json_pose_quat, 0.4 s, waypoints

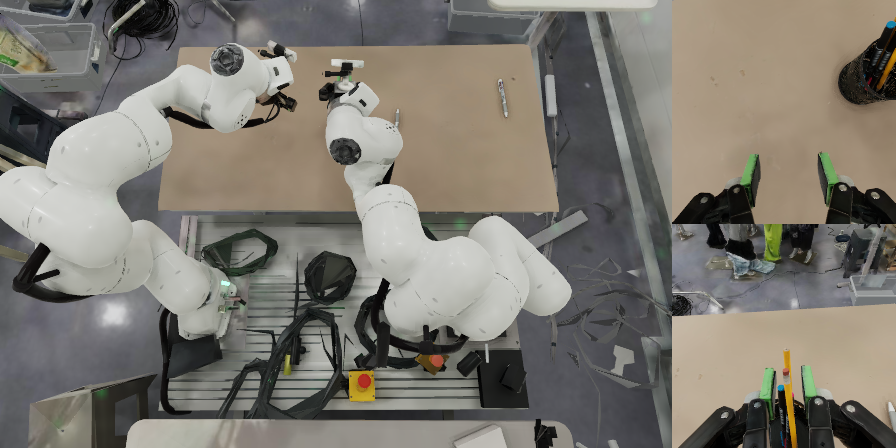R 525 -18 190, 88 0 -47, 0 -100 0, 21. L 475 160 163, 34 -17 -93, -46 -89 0, 50. Camera -205 -1 1150, 31 1 -95, 0 -100 -1
{"right": {"position": [0.525, -0.018, 0.190], "rotation": [0.001, 0.857, -0.001, 0.515], "gripper": 0.021}, "left": {"position": [0.475, 0.160, 0.163], "rotation": [0.045, 0.953, -0.235, 0.188], "gripper": 0.050}}

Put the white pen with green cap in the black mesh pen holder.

{"right": {"position": [0.507, -0.071, 0.197], "rotation": [0.001, 0.897, 0.001, 0.442]}, "left": {"position": [0.477, 0.146, 0.185], "rotation": [0.043, 0.954, -0.232, 0.184]}}
